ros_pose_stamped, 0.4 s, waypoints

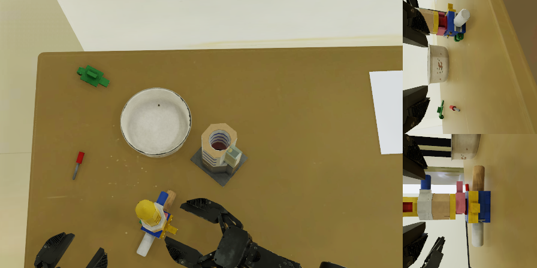R 260 29 114, 49 83 -27, -86 51 0, 63. L 237 215 95, 75 -45 -49, 51 86 -1, 59. Camera 154 -16 1156, 27 -3 -96, -10 -100 0
right_pose: {position: {x: 0.2601, y: 0.0288, z: 0.1137}, orientation: {x: -0.397, y: 0.692, z: 0.298, w: 0.525}}
right_gripper: {position: 0.0633}
left_pose: {position: {x: 0.2367, y: 0.2150, z: 0.0949}, orientation: {x: 0.226, y: 0.834, z: -0.135, w: 0.485}}
left_gripper: {position: 0.0594}

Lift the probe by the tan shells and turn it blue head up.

right_pose: {position: {x: 0.2499, y: 0.0359, z: 0.1034}, orientation: {x: -0.395, y: 0.690, z: 0.298, w: 0.528}}
right_gripper: {position: 0.0638}
left_pose: {position: {x: 0.2367, y: 0.2150, z: 0.0949}, orientation: {x: 0.227, y: 0.834, z: -0.135, w: 0.485}}
left_gripper: {position: 0.0601}
